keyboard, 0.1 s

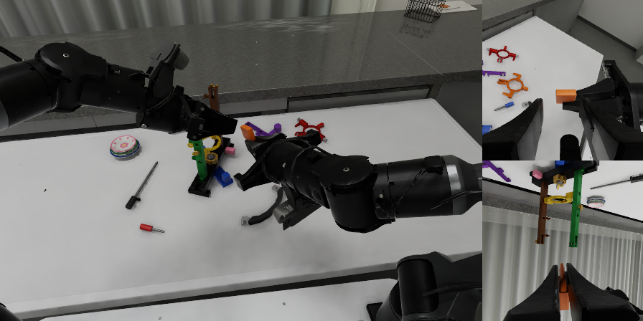R 9 356 401, -49 32 81, -83 12 -55, 5. L -43 309 407, 83 47 30, 48 -32 -81, 38. Camera 582, -3 70 72, 100 4 0

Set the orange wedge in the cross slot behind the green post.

R> x5
